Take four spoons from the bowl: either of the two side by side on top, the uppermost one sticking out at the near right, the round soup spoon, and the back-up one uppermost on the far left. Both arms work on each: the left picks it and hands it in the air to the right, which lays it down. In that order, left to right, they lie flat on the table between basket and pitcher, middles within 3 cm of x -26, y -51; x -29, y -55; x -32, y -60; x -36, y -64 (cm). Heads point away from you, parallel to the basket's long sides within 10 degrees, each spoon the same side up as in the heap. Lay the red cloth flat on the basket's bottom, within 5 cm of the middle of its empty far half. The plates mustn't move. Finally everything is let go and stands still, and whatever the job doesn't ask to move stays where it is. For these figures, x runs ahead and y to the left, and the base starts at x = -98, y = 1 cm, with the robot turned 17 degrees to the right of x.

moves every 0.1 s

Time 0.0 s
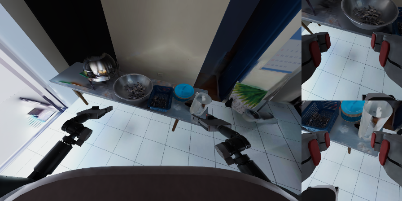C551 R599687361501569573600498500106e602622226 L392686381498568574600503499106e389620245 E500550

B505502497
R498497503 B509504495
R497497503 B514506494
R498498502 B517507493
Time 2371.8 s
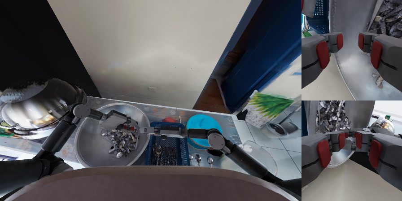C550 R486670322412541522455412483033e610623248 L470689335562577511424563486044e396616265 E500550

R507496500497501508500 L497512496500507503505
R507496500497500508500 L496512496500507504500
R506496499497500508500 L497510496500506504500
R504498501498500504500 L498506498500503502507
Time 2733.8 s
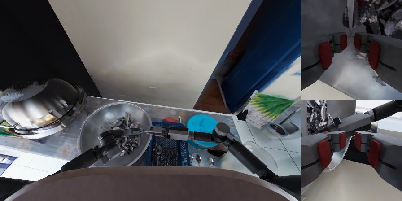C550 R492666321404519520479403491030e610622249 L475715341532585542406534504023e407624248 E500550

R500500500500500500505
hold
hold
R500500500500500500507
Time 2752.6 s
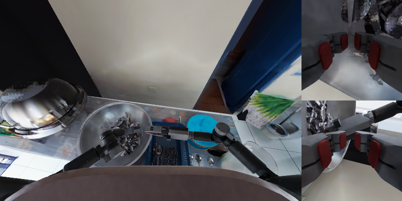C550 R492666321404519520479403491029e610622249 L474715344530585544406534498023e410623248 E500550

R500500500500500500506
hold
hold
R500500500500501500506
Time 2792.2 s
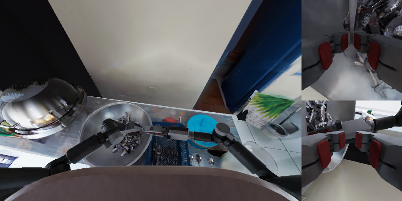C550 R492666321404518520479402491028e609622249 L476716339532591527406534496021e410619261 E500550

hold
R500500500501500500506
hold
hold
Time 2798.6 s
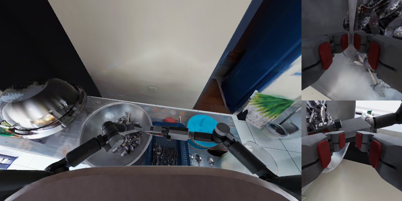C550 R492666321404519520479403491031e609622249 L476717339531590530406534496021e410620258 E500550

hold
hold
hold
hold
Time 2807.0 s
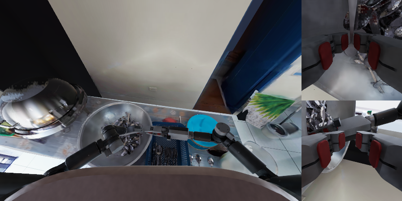C550 R492666321404519520479403491029e609622249 L476716340530589535406533496021e410622254 E500550

hold
hold
hold
hold
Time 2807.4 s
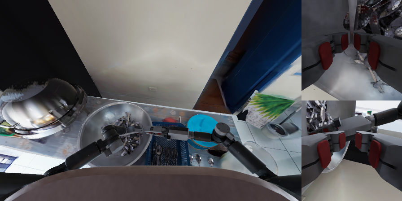C550 R492666321404519520479403491027e609622249 L476716340530589535406533496021e410622254 E500550

hold
R500500500500500500506
hold
hold
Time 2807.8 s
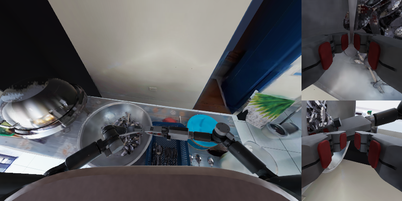C550 R492666321404519520479403491025e609622249 L476716340530589535406533496021e410622254 E500550

R500499500500500500505
hold
hold
hold
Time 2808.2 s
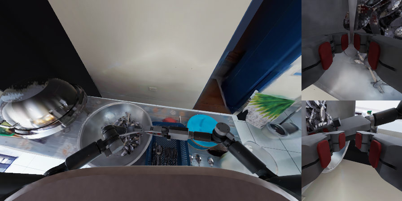C550 R492666321404519520479403491032e609622249 L476716340530589535406533496021e410622254 E500550

hold
hold
hold
R500500500500500500505
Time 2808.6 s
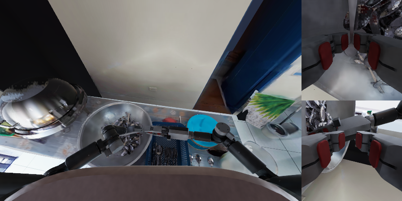C550 R492666321404518520479403491031e609622249 L476716340530589535406533496021e410622254 E500550

hold
hold
R500500500500500500506
hold
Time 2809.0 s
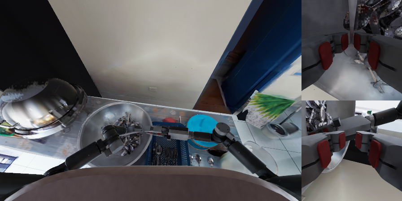C550 R492666321404519520479403491028e609622249 L476716340530589535406533496021e410622254 E500550

hold
R500501500500500500505
hold
hold
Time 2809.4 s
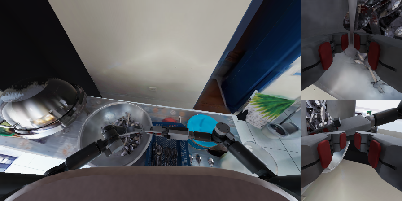C550 R492666321404519520479403491027e609622249 L476716340530589535406533496021e410622254 E500550

hold
hold
hold
hold
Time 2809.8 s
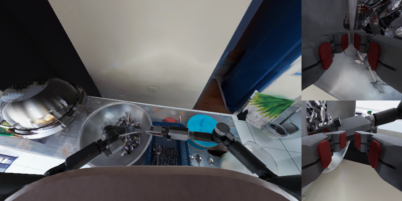C550 R492666321404519520479403491029e609622249 L476716340530589535406533496021e410622254 E500550

R500500500500500500505
hold
hold
R500500500500500500505
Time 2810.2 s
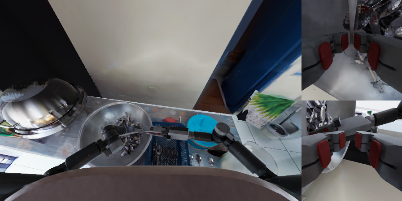C550 R492666321404519520479403491030e609622249 L476716340530589535406533496021e410622254 E500550

hold
hold
hold
R500500500500500500506
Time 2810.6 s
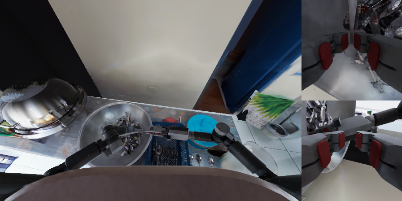C550 R492666321404519520479403491033e609622249 L476716340530589535406533496021e410622254 E500550

hold
hold
R500500500500500500506
hold
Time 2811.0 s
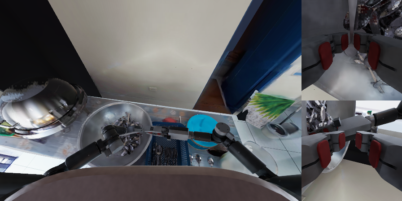C550 R492666321404519520479403491028e609622249 L476716340530589535406533496021e410622254 E500550

hold
R500500500500500500505
hold
hold
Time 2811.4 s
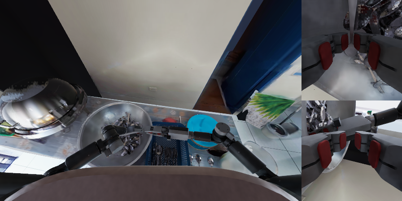C550 R492666321404519520479403491028e609622249 L476716340530589535406533496021e410622254 E500550

hold
R500500500500500500505
hold
hold
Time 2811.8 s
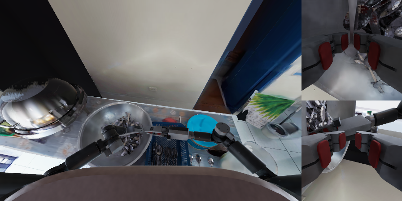C550 R492666321404519520479403491031e609622249 L476716340530589535406533496021e410622254 E500550

hold
hold
hold
R500500500500500500506
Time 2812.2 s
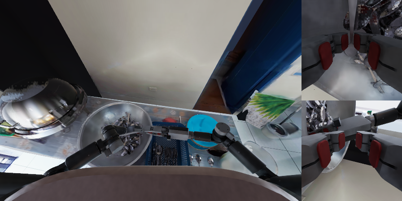C550 R492666321404519520479403491032e609622249 L476716340530589535406533496021e410622254 E500550

hold
hold
R500500500500500500506
hold
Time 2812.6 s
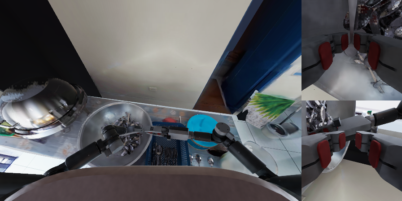C550 R492666321404519520479403491027e609622249 L476716340530589535406533496021e410622254 E500550

hold
R500500500500500500507
hold
hold
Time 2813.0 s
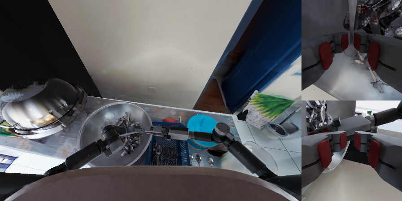C550 R492666321404519520479403491025e609622249 L476716340530589535406533496021e410622254 E500550

R500500500500500500505
hold
hold
hold
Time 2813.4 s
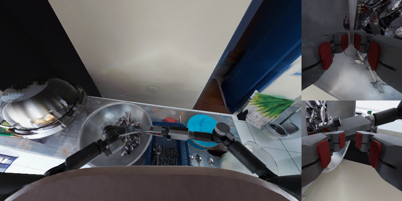C550 R492666321404519520479403491032e609622249 L476716340530589535406533496021e410622254 E500550

hold
hold
hold
R501501500500500500505
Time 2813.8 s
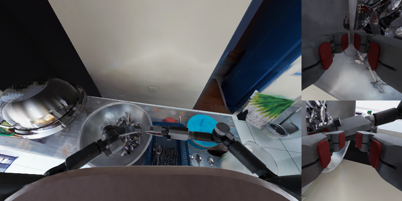C550 R492666321404519520479403491030e609622249 L476716340530589535406533496021e410622254 E500550

hold
hold
R500500500500500500506
hold
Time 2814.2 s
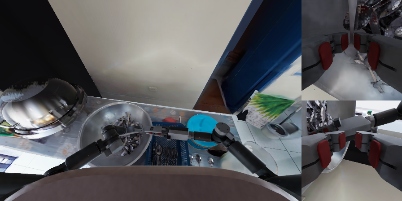C550 R492666321404519520479403491027e609622249 L476716340530589535406533496021e410622254 E500550

hold
R500500500500501500506
L501500501501499500500
L501499501503499500500
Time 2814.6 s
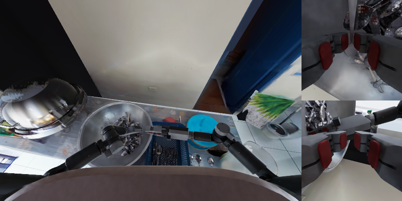C550 R492666322404519520479403491024e609622249 L476716340530588536406534496021e410622254 E500550

R500500500500500500506
hold
hold
hold
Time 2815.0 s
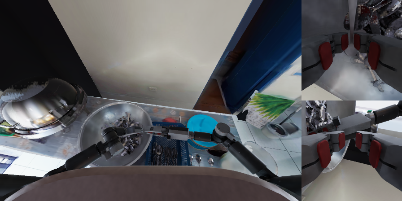C550 R492666321404519520479403491032e609622249 L476716340530588537406533496021e410622252 E500550

hold
hold
hold
hold
